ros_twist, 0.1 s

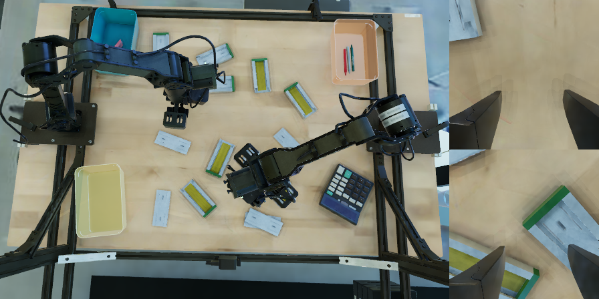R -148 -93 39, 1 0 -100, 71 71 1, 49. L 65 147 40, 1 0 -100, -100 7 -1, 50. Camera -246 18 1004, 18 0 -98, 2 -100 1

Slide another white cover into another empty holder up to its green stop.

right_twist: {linear: {x: -0.210, y: -0.070, z: 0.004}, angular: {x: 0.00, y: -0.01, z: -1.79}}
right_gripper: {position: 0.052}
left_twist: {linear: {x: -0.151, y: 0.089, z: -0.005}, angular: {x: 0.01, y: 0.01, z: -0.41}}
left_gripper: {position: 0.052}
